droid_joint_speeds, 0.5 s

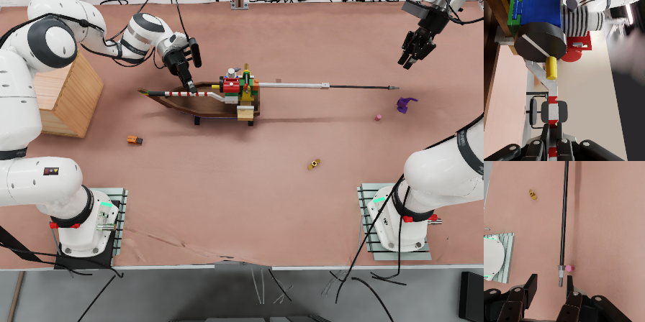R joints -5 12 -8 -112 14 91 -102, 444 -559 226, -47 33 -82, 87 0 -50, 38. L joints 5 60 -30 -84 -37 72 45, 378 165 178, -88 -47 2, 2 -1 100, 12. Camera -225 8 1027, 37 -1 -93, -2 -100 0

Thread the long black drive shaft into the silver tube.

[0.00, -0.01, 0.00, -0.12, 0.00, 0.12, -0.02, 0.57, 0.00, 0.00, 0.00, 0.00, 0.00, 0.00, 0.00, 1.00]
